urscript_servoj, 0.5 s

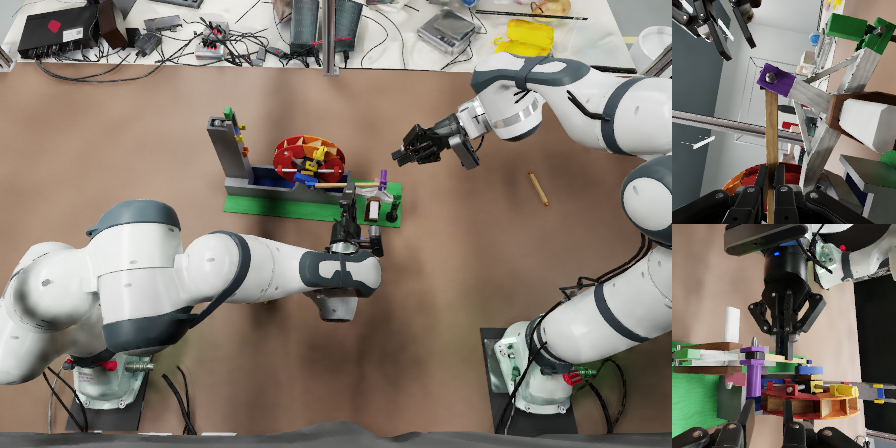R joints 22 4 -2 -132 69 119 150, 432 -180 236, -18 81 -56, 5 58 81, 25. L joints -95 42 19 -110 98 108 -74, 377 -59 169, 99 -10 -1, -2 -19 -98, 9. Camera -186 -5 1092, 45 -1 -90, 1 -100 2
servoj([0.3867, 0.0683, -0.0415, -2.3033, 1.1993, 2.0683, 2.6155]) # right
rq_move(181) # right
servoj([-1.6620, 0.7252, 0.3242, -1.9189, 1.7048, 1.8818, -1.2941]) # left
rq_move(228) # left

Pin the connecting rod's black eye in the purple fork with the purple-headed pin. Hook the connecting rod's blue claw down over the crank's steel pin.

rq_move(182) # right
servoj([-1.6582, 0.7489, 0.3178, -1.8893, 1.6932, 1.8692, -1.2895]) # left
rq_move(255) # left
